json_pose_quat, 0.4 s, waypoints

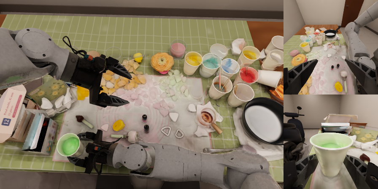R 238 267 37, 16 95 -26, 99 -17 0, 61. L 378 69 248, -4 -82 -57, -100 5 0, 78. Camera 119 14 748, 44 1 -90, 3 -100 0
{"right": {"position": [0.238, 0.267, 0.037], "rotation": [0.393, -0.608, -0.510, -0.464], "gripper": 0.061}, "left": {"position": [0.378, 0.069, 0.248], "rotation": [0.336, 0.612, -0.641, 0.319], "gripper": 0.078}}

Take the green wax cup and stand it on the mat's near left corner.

{"right": {"position": [0.237, 0.267, 0.029], "rotation": [0.394, -0.608, -0.510, -0.463], "gripper": 0.078}, "left": {"position": [0.378, 0.069, 0.247], "rotation": [0.335, 0.611, -0.643, 0.319], "gripper": 0.079}}
